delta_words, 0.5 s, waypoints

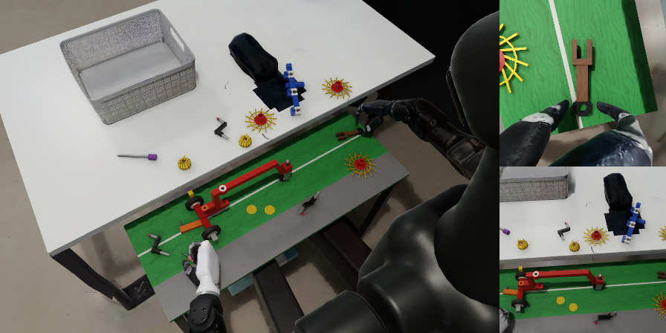R 365 980 794, -31 95 -9, -32 -1 95, 31, tips 1 87 168, -1 136 184, -14 93 121, -32 100 124, -51 106 119. L -161 979 352, -74 50 45, 53 1 85, 35, tips -4 95 164, -4 152 169, 12 111 112, 28 109 113, 48 110 110. Camera 882, 0 84 55, 100 0 0

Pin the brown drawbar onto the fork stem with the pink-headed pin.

R right 0 tipaway 0 open 6t500501500i500499500 L right 21 down 9 near 10 tipaway 0 open 6t500500500i500500500m500500500
